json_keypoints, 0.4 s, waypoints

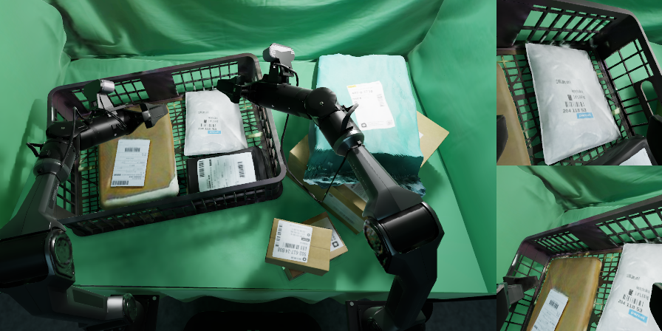R 479 38 262, 49 77 -40, 43 -61 -66, 100. L 448 262 192, 66 -53 -54, -16 -80 58, 100. Camera 13 -10 886, 40 3 -92, 4 -100 -2
{"right": {"points": [420.3, -54.3, 309.9, 453.9, 75.3, 301.8, 504.9, 1.6, 222.2]}, "left": {"points": [369.1, 325.4, 256.3, 438.5, 214.6, 226.5, 457.3, 310.0, 156.6]}}

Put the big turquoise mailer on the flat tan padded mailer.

{"right": {"points": [407.7, -193.5, 361.2, 462.3, -71.2, 355.2, 503.2, -151.9, 276.7]}, "left": {"points": [407.9, 243.2, 259.7, 464.9, 123.4, 240.1, 479.7, 204.6, 153.3]}}
